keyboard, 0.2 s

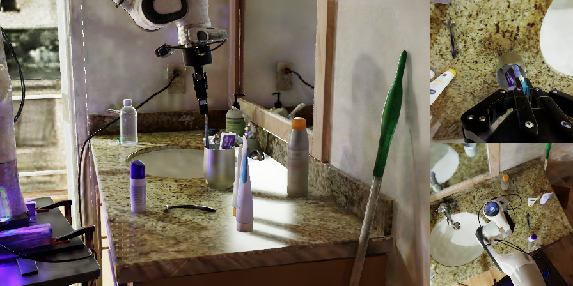R -29 243 1461, 11 99 -8, 2 8 100, 11. Camera 450, 0 22 97, 100 0 0

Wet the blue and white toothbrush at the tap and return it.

> a1 f8 s1 x11
